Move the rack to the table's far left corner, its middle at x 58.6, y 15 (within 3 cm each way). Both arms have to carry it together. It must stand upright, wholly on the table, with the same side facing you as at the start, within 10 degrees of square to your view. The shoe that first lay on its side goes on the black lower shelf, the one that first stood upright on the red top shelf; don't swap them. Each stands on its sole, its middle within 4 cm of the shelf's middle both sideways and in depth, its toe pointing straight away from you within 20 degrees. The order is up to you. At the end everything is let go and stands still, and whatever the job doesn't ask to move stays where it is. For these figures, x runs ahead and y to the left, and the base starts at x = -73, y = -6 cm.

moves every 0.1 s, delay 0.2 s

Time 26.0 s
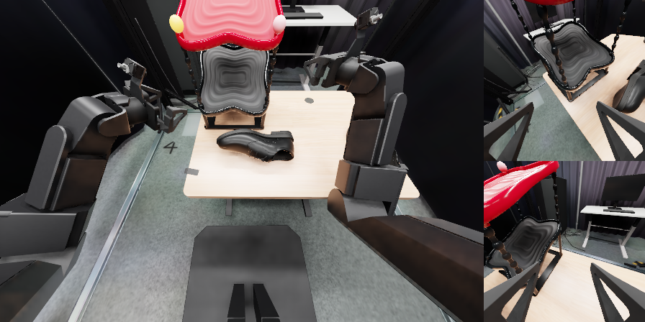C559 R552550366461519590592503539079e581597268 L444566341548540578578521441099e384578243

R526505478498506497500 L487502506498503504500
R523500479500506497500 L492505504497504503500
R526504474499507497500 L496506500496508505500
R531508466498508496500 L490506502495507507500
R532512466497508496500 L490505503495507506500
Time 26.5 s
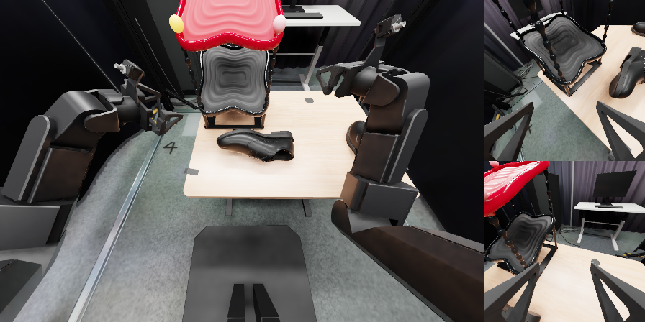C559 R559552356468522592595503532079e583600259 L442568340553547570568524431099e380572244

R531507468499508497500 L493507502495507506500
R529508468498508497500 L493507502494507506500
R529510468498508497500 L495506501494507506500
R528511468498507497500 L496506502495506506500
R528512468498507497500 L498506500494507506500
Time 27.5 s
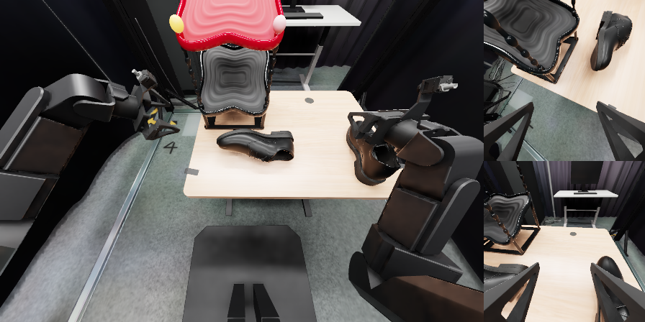C559 R582568325492532594600503508079e585605222 L443576335558572539537519409099e375559254

R524515470498507498500 L504506500494507506500
R516509481498504498500 L502503502496504503500
R515508481498504498500 L502503502496503503500
R519509478499505498500 L504505499494506504500
R524517469497507499500 L507506499494508505500
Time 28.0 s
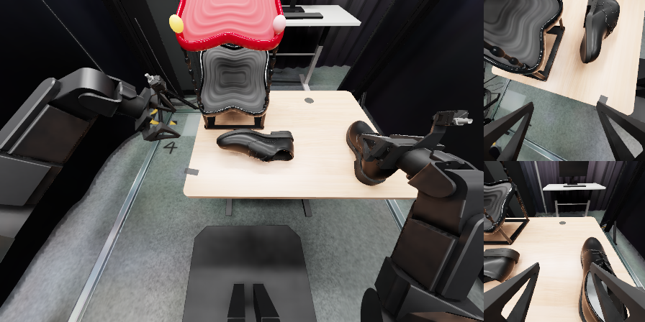C559 R589574316499534594600502500079e584604206 L443579333554580527528514405099e376556260

R516513480497504499500 L506503503496504502500e500485514
R516509482498504498500 L508503501496504502500e500483514
R519509479499505498500 L503506498494506506500
R523517472497507499500 L501505499494506506500
R517514480497504499500 L501503503496503504500
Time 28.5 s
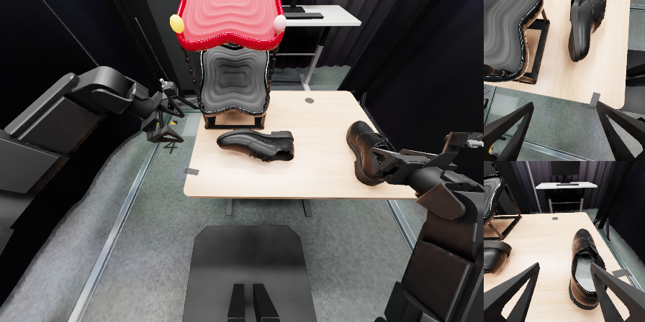C559 R598581304508536593600502490079e580601193 L447582330550586511514505401099e377550267

R515509486498503499500 L503502502497503502500e500481512
R516508487498504498500e497495488 L506502501497504502500e501479514
R516512485497504499500 L500502501497503504500
R514512487497503500500 L498501502497502502500
R514510490497503499500 L499502503498501502500
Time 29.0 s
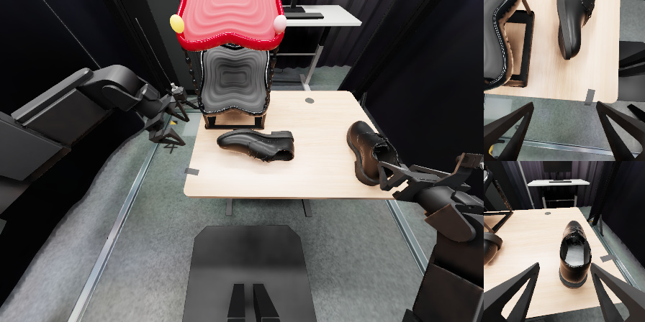C559 R605583295513537592599501486079e579596183 L453583327547588503506500400099e381542270

R513507492498502499500 L500500504499500502500e501484508
R512507493498502499500 L500499503499501501500e500481508
R512507492498502499500 L497499503499502503500
R511507492498502499500 L495501504
R511507492498502499500 L497501503498500502500
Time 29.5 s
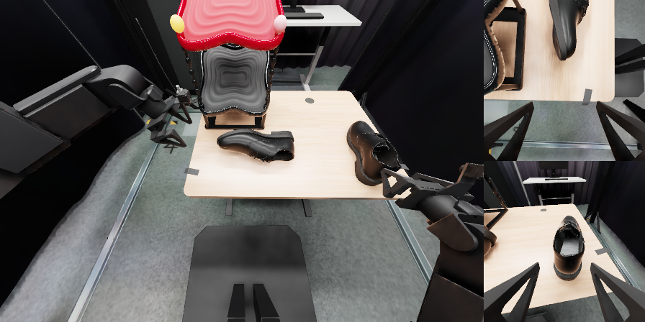C559 R607585292515538591599501484079e577595179 L454583326545589499502497400099e382539273

R510506495 L498499503e501490504
R509504497 L499497505e500490504
R507503498 L497497506
R507502498 L496499505
R507502499 L496499505
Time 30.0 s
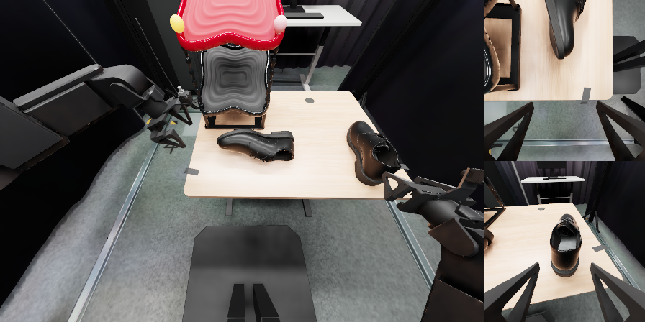C559 R608586291516538591598501483079e577594178 L454584326544590496501496400099e382537274

R507502499 L497499504
R506502499 L498499502
R504501499
R503500500
hold
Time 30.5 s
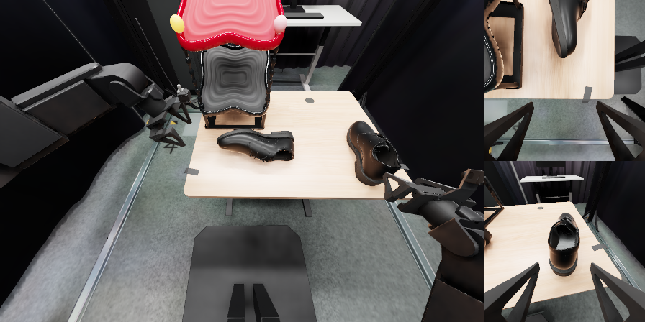C559 R609587291517539591598501482079e577594178 L453584327543590497502496400099e382536274

hold
hold
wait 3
R501509512500501500520
R502518523500501500520
R499521531501499502512
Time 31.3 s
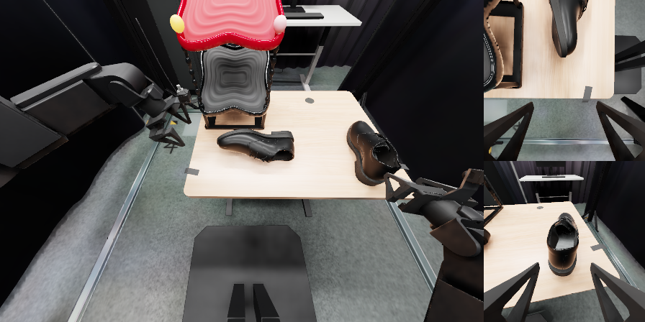C559 R611589292519540590598498480092e578595180 L453583327543590497502496400099e382536274

R496515522
R497512518
R498509518
R497507521
R498506517
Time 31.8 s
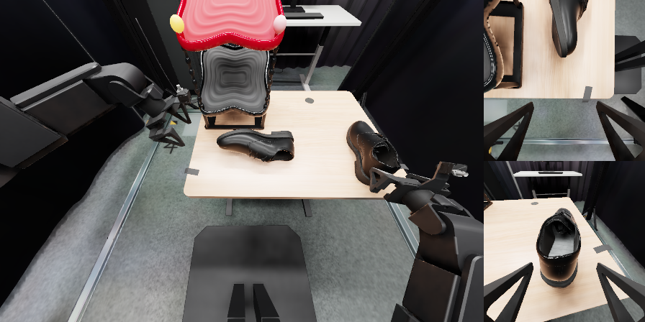C559 R612596300518540590598499480099e578598186 L453583327543590497502496400099e382536274

R497507513
R496505512
R496504511
R496503512
R497503511
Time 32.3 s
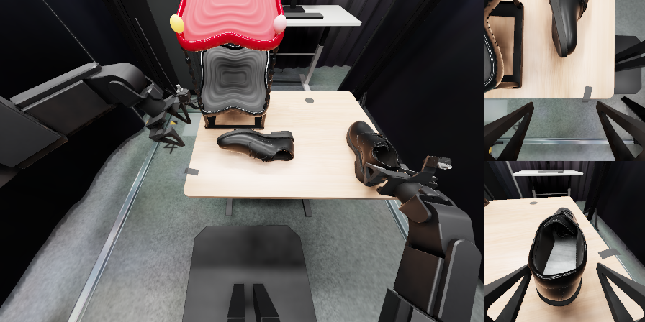C559 R613598305518540590598500480099e579600191 L453583327543590497502496400099e382536274

R496502511
R496501508
R495500506
R495500505
R495499505
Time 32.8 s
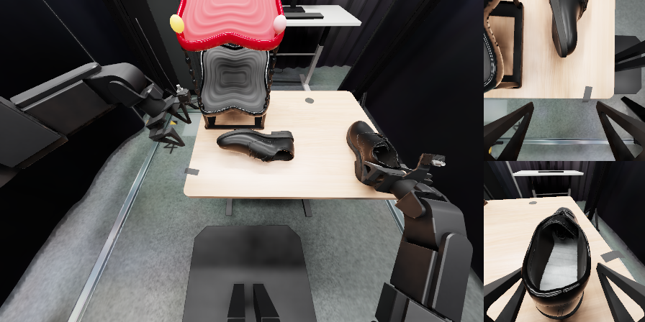C559 R613599307518540590598500481099e580601193 L453583327543590497502496400099e382536274

R496499504
R498500502
hold
hold
hold
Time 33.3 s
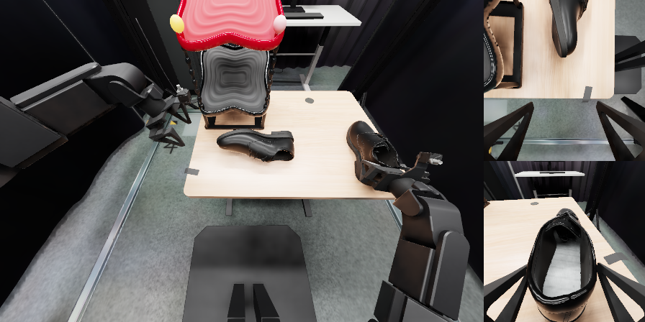C559 R612599308517539590598500482099e580601194 L453583327543590497502496400099e382536274

R499500500500501500460
R500500500500501500460
R498500500500500501460
R500499500500500500460
R500499500500500500460
R500500500500500500460
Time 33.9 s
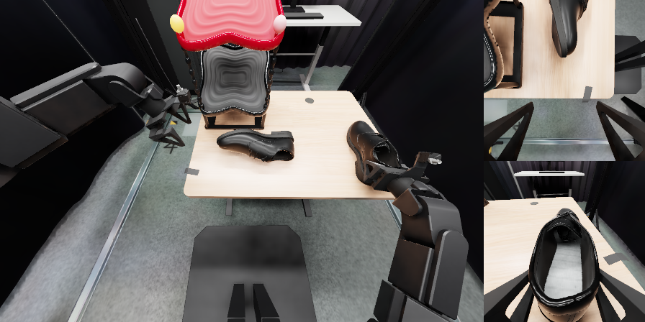C559 R612599309518540590598499481073e580601194 L453583327543590497502496400099e382536274

R499477500
R498455501500498501490
R492439505503492500490
R491426510506489497490
R490422512507488496490
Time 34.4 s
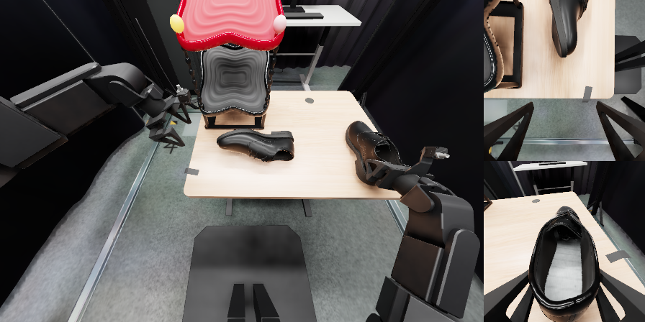C559 R609593308510547588599506486073e586600198 L453583327543590497502496400099e382536274

R487425511507487497490
R485431510506486499490
R484433511505485499490
R481435512505485499490e553468533
R476438512506486499490e553462531
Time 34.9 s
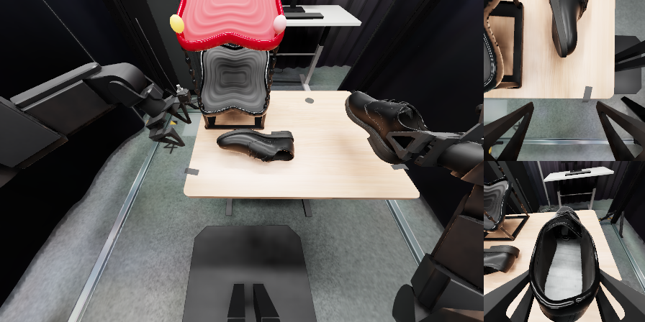C559 R602560315483543589598512512073e607592214 L453583327543590497502496400099e382536274

R470446511505486497490
R467448512505488499490
R464449513506490501490e533462539
R462450513507491499490e535454536
R461457511506493496490
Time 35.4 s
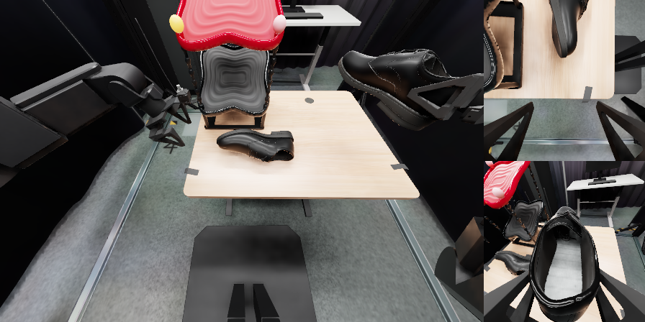C559 R586539323465537586594517530073e620580233 L450585328543590497502496400099e379538276

R457456513508494500490
R454457512508494501490e507467553
R454458512508494500490e503463554
R456460511507495498490
R458458513508496500490
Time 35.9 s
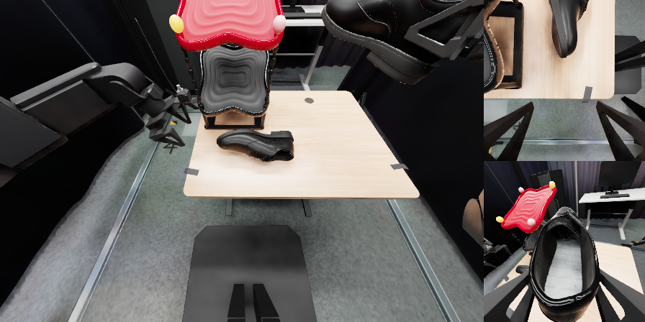C559 R566521330457532584590516540073e627564256 L450585328543590497502496400099e379538276

R470472507506495502490
R488490502503497501490e498491510
R503500501e506494495
R506501501
R503499501
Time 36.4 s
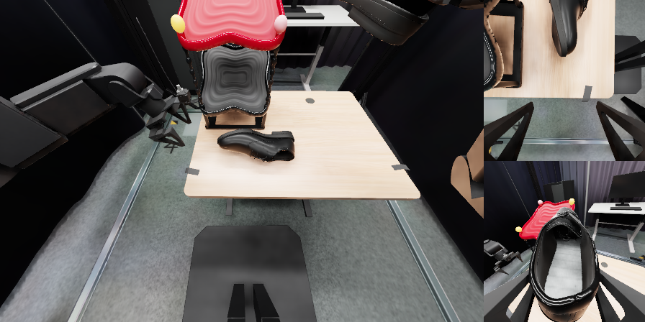C559 R558509332453527584588513545073e627553271 L453583327543590497502496400099e382536274

R502499501
R502499501
R502499501
R502499500
R502499500
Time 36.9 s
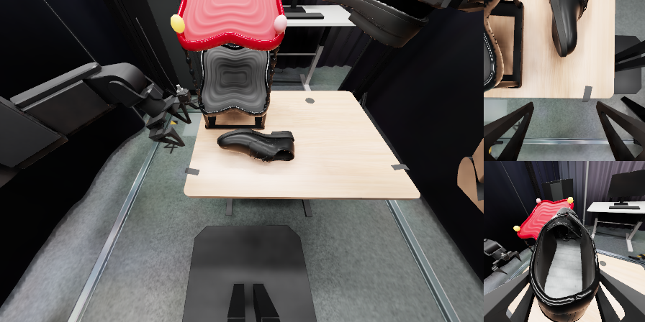C559 R558509332453526584588513545073e628552270 L453583327543590497502496400099e382536274

R502499500
R501498500
R502499500
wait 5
R486500507502503499490
R473499513504505498490
R454498512505500497490
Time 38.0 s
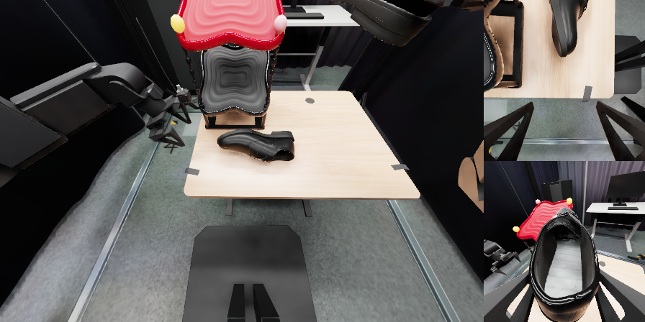C559 R560508335461524589592512537073e626550274 L453583327543590497502496400099e382536274

R451499511505500496490e476481542
R454500511504501496490e476476539
R457497512505502495490
R457498513505502496490
R456501515504502496490
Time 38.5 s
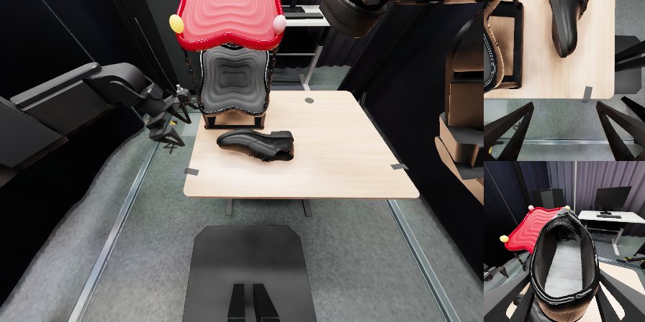C559 R538508343469517594595504531073e611545291 L450585328543590497502496400099e379538276

R458501515503503496490
R459499516504503496490e466478529
R459497516505503496490e465476527
R462497516505504495490
R461500518503503497490
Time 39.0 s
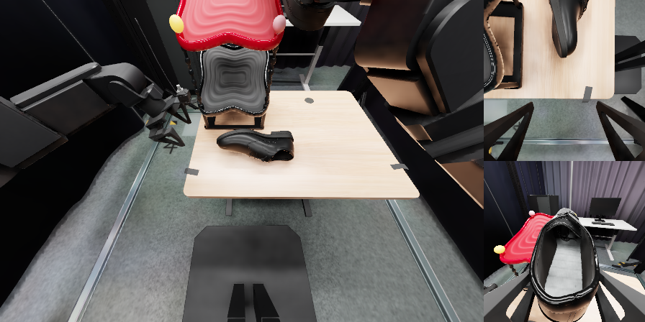C559 R523507350477511597597497523073e596540304 L450585328543590497502496400099e379538276

R461500520502503498490
R463498521503504498490
R466496522503504499490e463485515
R466497523502504499490e464485513
R467496523502504498490
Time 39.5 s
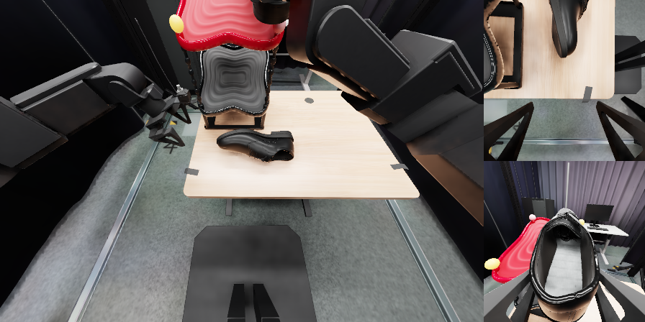C559 R507507360485506599599496516073e579536312 L450585328543590497502496400099e379538276

R466499523501503499490
R469500522501503500490
R475500518
R479503513500502499490
R483505509
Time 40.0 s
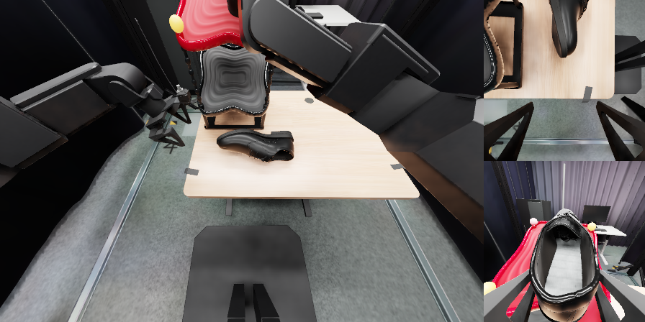C559 R494509372491506599599496509073e564534316 L450585328543590497502496400099e379538276

R484505507501501500490
R486506503
R489510500
R492509497
R492508496
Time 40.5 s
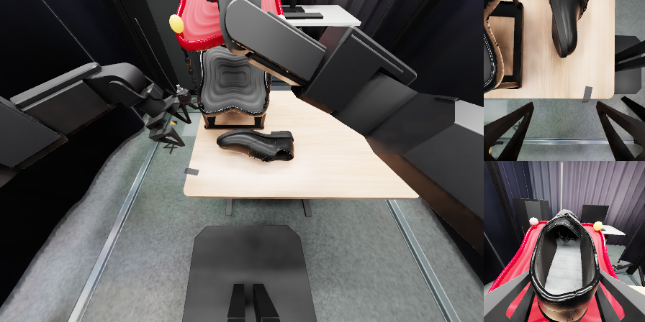C559 R490511375493506600600496507073e558535316 L450585328543590497502496400099e379538276

R491508496
R490509496
R490511496
R490510496
R491507496
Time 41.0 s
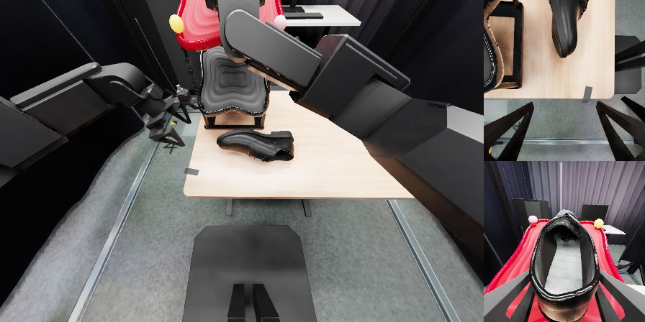C559 R490513375494505600600497507073e558537316 L450585328543590497502496400099e379538276

R491506496
R491506496
R491506496
R491506496
R491506496
R493505497
